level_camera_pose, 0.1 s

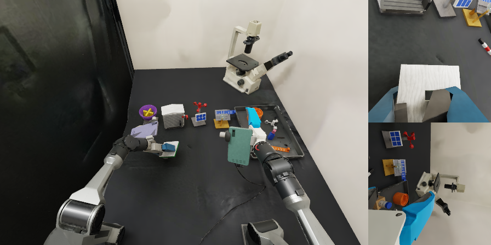R 268 576 507, 0 40 92, 3 -92 40, 113. L -83 749 496, 49 72 50, 87 -46 -19, 85. Camera 858, -1 75 66, 100 1 0
R567644377500540592503408540113 L479687374549572550587454481085

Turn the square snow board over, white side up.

R575649370505553584503415553114 L478690372543574551590469470074
